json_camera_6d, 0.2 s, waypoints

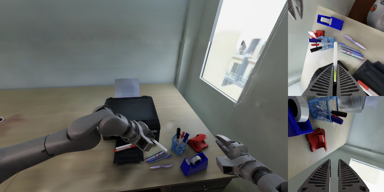R 395 229 617, 6 -14 99, -21 -97 -13, 24. L 40 230 618, 47 45 76, -61 79 -9, 9. Base. Camera 675, 0 -86 -51
{"right": {"position": [0.395, 0.229, 0.617], "rotation": [-0.976, 0.203, 0.085, -0.213, -0.969, -0.127], "gripper": 0.024}, "left": {"position": [0.040, 0.230, 0.618], "rotation": [0.636, 0.419, -0.648, -0.612, 0.786, -0.091], "gripper": 0.009}, "base": [0.000, 0.000, 0.000]}

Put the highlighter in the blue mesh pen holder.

{"right": {"position": [0.395, 0.229, 0.618], "rotation": [-0.975, 0.206, 0.088, -0.217, -0.967, -0.135], "gripper": 0.024}, "left": {"position": [0.085, 0.210, 0.613], "rotation": [0.411, 0.655, -0.634, -0.756, 0.633, 0.164], "gripper": 0.000}, "base": [0.000, 0.000, -0.001]}
